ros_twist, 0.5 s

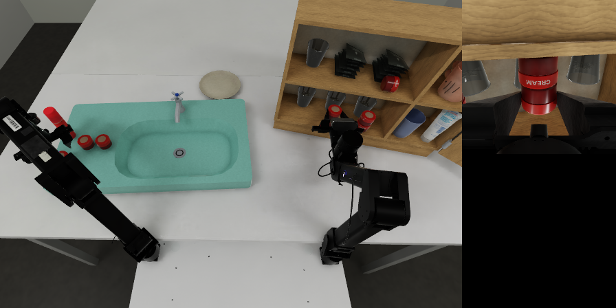R 449 -338 129, 100 -5 4, 5 100 1, 47. L 268 599 129, 22 4 -98, -58 81 -9, 67. Camera -193 29 837, 54 1 -84, 1 -100 0

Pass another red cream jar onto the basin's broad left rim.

right_twist: {linear: {x: -0.055, y: 0.004, z: 0.020}, angular: {x: 0.00, y: -0.01, z: 0.00}}
right_gripper: {position: 0.035}
left_twist: {linear: {x: -0.012, y: -0.255, z: 0.076}, angular: {x: 0.03, y: -0.36, z: -0.63}}
left_gripper: {position: 0.068}
